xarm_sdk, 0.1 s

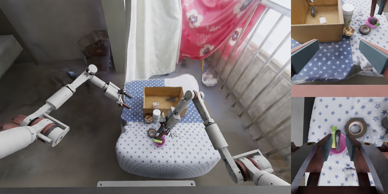R 503 -83 72, -18 40 -90, 98 4 -18, 28. L 691 99 135, -7 -71 -70, -100 9 1, 78. Base. Camera 115 0 848, 66 0 -75, -1 -100 0
right.set_servo_cartesian([502.6, -83.3, 71.7, -168.9, -23.8, 87.9])
right.set_gripper_position(299)
left.set_servo_cartesian([691.3, 99.2, 134.9, 179.2, -45.5, -94.6])
left.set_gripper_position(844)
base.move(0.0, 0.0, 0.0)

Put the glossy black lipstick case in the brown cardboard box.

right.set_servo_cartesian([499.5, -77.3, 62.0, -169.5, -23.6, 88.2])
right.set_gripper_position(292)
left.set_servo_cartesian([691.5, 99.0, 135.2, 179.2, -45.6, -94.5])
base.move(-0.2, -0.1, 0.0)
